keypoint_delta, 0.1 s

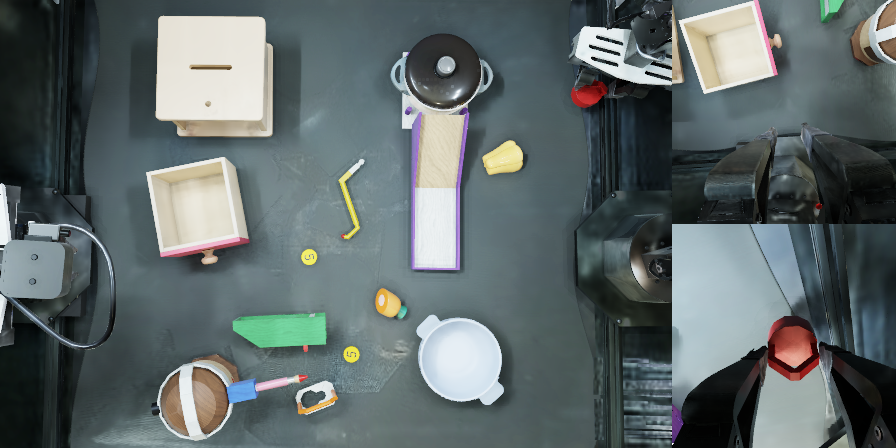R 390 792 255, 0 100 -2, 96 0 -28, 37. L -295 604 -5, 34 94 -1, -1 0 -100, 19. Camera 854, 1 100 6, 100 -1 0

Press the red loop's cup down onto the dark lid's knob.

R473475515535500495462500512 L500500500500500505500500496
